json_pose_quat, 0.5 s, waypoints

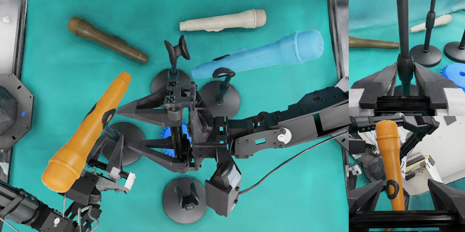R -91 72 349, 1 99 -11, 53 9 84, 69. L -74 140 129, 92 -35 -15, -36 -93 -2, 22. Camera -161 5 798, 20 1 -98, 1 -100 -1
{"right": {"position": [-0.091, 0.072, 0.349], "rotation": [0.181, -0.209, -0.716, -0.640], "gripper": 0.069}, "left": {"position": [-0.074, 0.140, 0.129], "rotation": [0.112, 0.744, -0.146, 0.642], "gripper": 0.022}}

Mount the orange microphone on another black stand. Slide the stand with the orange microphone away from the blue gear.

{"right": {"position": [-0.090, 0.030, 0.386], "rotation": [0.189, -0.209, -0.715, -0.640], "gripper": 0.070}, "left": {"position": [-0.097, 0.130, 0.140], "rotation": [0.207, 0.720, -0.231, 0.620], "gripper": 0.000}}
